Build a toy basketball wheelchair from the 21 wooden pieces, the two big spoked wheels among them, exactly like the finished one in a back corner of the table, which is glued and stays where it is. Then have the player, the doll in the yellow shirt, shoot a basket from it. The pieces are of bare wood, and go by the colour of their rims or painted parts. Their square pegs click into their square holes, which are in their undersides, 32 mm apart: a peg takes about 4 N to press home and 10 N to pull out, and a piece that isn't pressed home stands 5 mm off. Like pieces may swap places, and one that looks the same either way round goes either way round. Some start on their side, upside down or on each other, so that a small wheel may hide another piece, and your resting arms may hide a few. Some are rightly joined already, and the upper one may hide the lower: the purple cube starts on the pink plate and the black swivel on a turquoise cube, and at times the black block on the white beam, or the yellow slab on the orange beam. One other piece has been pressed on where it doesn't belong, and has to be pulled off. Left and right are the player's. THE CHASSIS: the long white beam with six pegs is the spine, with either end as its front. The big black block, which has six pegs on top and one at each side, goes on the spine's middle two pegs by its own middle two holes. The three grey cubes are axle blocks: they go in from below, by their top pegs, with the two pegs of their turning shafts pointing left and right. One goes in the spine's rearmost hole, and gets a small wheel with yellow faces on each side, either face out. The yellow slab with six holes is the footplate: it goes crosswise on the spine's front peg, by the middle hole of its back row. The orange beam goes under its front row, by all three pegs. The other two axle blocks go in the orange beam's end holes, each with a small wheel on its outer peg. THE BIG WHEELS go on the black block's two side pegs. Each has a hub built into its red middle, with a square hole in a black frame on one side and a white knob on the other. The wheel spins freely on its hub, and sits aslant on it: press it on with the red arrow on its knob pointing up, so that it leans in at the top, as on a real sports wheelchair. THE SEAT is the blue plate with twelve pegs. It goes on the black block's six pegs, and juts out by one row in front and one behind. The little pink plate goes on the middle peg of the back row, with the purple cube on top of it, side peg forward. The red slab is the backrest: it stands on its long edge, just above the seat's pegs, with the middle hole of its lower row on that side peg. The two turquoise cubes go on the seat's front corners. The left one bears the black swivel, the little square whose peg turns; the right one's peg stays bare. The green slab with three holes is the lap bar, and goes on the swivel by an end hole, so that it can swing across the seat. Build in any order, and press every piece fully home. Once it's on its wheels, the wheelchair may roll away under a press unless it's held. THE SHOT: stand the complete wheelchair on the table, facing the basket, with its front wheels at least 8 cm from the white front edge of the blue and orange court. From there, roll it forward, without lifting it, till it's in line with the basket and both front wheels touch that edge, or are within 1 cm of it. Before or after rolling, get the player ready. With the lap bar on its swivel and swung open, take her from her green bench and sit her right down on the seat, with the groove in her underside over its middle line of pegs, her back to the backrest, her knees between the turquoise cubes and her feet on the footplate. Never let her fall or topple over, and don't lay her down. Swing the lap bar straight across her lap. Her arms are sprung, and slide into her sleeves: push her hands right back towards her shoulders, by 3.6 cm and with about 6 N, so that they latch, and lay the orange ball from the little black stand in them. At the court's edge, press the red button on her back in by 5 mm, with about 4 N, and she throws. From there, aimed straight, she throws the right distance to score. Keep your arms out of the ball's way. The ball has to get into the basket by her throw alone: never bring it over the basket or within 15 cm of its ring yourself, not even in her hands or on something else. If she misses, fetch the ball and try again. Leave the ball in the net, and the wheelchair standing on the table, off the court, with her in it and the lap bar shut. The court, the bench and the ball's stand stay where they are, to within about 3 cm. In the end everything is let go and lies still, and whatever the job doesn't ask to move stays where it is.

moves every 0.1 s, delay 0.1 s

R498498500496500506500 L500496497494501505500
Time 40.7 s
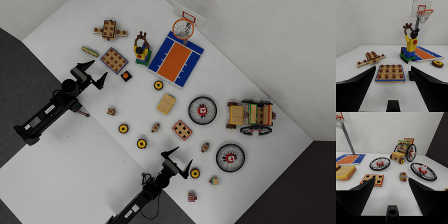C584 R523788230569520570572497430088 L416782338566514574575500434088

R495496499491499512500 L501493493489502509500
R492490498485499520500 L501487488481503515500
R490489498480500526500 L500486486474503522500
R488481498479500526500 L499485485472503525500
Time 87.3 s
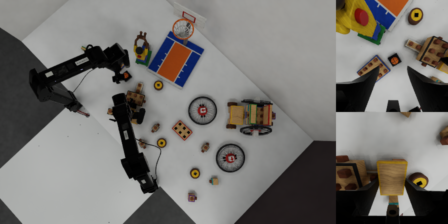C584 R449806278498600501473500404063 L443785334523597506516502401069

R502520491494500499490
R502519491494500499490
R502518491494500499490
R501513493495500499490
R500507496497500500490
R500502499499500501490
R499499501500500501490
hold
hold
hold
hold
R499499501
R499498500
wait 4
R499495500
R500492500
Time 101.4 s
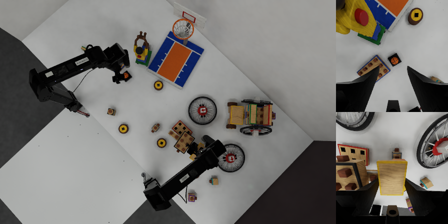C584 R540791228499600499581501442063 L443785334523597506516502401069

R501505499
R500503500
R499502500
R499502500
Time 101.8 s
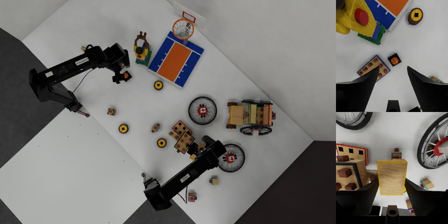C584 R540792228498600499581501442063 L443785334523597506516502401069

R500502500
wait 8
R501501502
R502502503
R503503506501500499490
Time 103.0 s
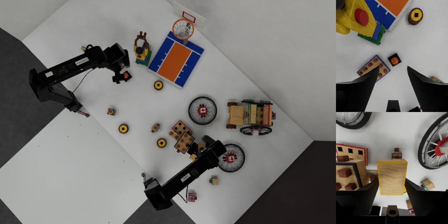C584 R540793228498600499581501442063 L443785334523597506516502401069

R504502508
R504502507
R503501505
R503500504
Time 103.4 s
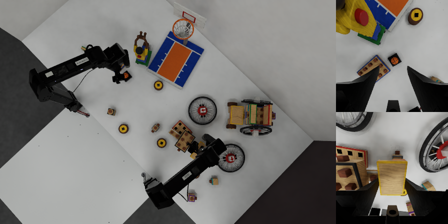C584 R541795230498600499582501442063 L443785334523597506516502401069

R502500503
R501500502
hold
hold
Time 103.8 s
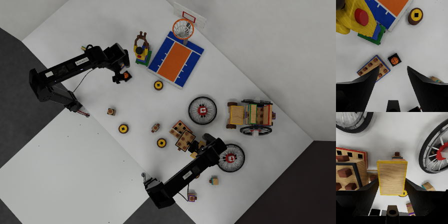C584 R542795230498600499582501442063 L443785334523597506516502401069

R500500501
hold
R500501501
R500502500
R500502500
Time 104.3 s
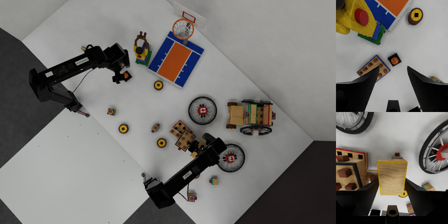C584 R542795230499600500581501442063 L443785334523597506516502401069

R500502500
R500502500
R500503499
R500504500
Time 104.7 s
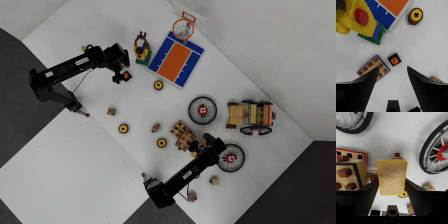C584 R542796230499600500581501442063 L443785334523597506516502401069

R500503500
R500503500
R500502500
hold
